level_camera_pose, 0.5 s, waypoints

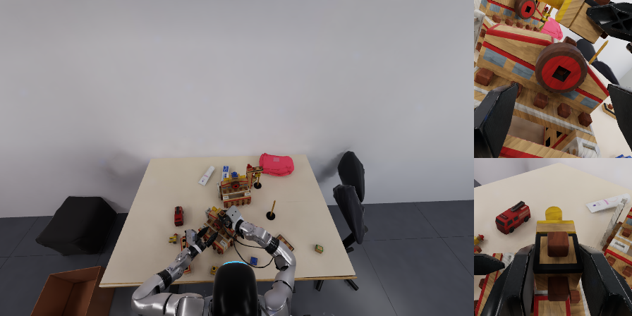R -63 816 421, -74 28 61, 63 -1 78, 31. L -115 874 366, 64 1 77, 67 -50 -55, 72. Camera 1004, 0 72 70, 100 -1 0
R484704355426528561563499578031 L471718342564501577567450445072

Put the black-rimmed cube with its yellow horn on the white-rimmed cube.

R483705355424527559561499579000 L471719342564501577567450445072
